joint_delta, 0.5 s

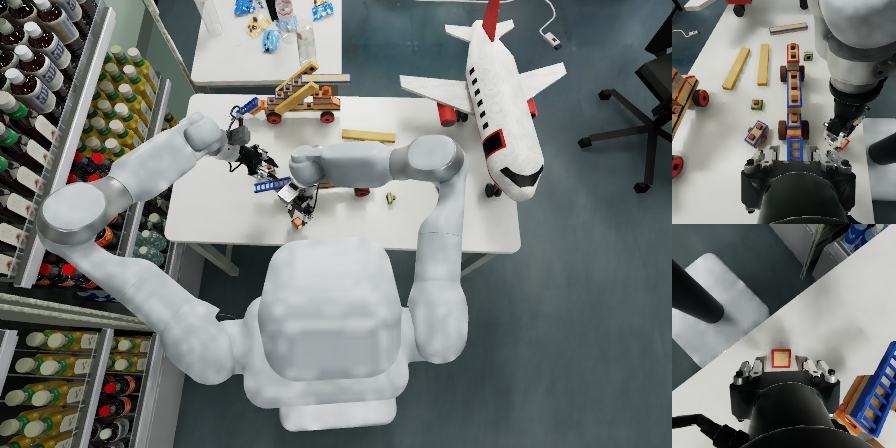R joints 36 79 -89 85 33 -15 -56, 393 83 31, -19 18 -97, 70 72 0, 47. L joints -58 -47 109 -89 -64 13 50, 513 132 151, 1 -50 -87, -100 -3 0, 41. Camera -27 -25 1216, 32 -1 -95, -6 -100 -1

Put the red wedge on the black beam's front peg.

R467498521494468485493457 L500500500500500500500501
